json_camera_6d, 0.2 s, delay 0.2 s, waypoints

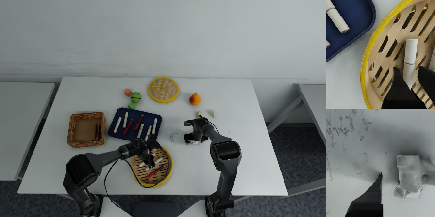R 186 194 1107, -1 55 84, 99 -13 11, 82. L -85 266 1008, 8 46 88, 66 64 -39, 33. Camera 1045, 2 -54 -84
{"right": {"position": [0.186, 0.194, 1.107], "rotation": [-0.170, -0.825, 0.539, 0.985, -0.135, 0.105], "gripper": 0.082}, "left": {"position": [-0.085, 0.266, 1.008], "rotation": [0.746, -0.617, 0.250, 0.660, 0.640, -0.393], "gripper": 0.033}}

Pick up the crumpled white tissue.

{"right": {"position": [0.185, 0.194, 1.107], "rotation": [-0.169, -0.817, 0.551, 0.986, -0.136, 0.101], "gripper": 0.082}, "left": {"position": [-0.085, 0.275, 1.022], "rotation": [0.747, -0.620, 0.240, 0.658, 0.639, -0.398], "gripper": 0.033}}
